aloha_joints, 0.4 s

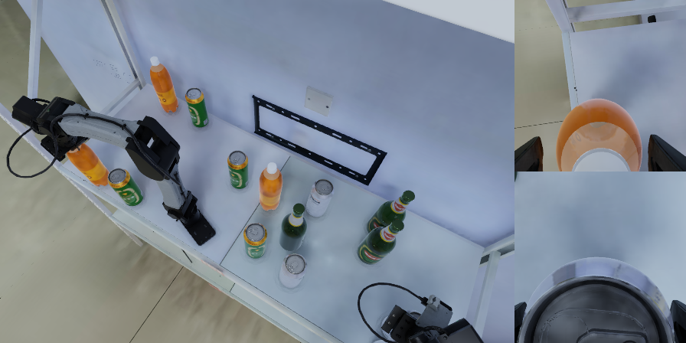R joints -14 66 51 -53 -13 -27, 255 -335 132, 42 13 -90, 27 -96 -2, 90. L joints 122 87 87 -62 10 17, -170 633 226, -9 48 -87, 97 23 2, 66. Camera -83 -144 1029, 31 38 -87, 78 -63 0
[2.132, 1.526, 1.523, -1.087, 0.176, 0.289, 0.67, -0.250, 1.145, 0.884, -0.919, -0.234, -0.471, 0.92]

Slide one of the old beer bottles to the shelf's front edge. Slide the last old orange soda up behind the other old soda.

[2.047, 1.570, 1.804, -1.225, 0.143, 0.193, 0.68, -0.196, 1.226, 1.157, -1.039, -0.297, -0.517, 0.93]
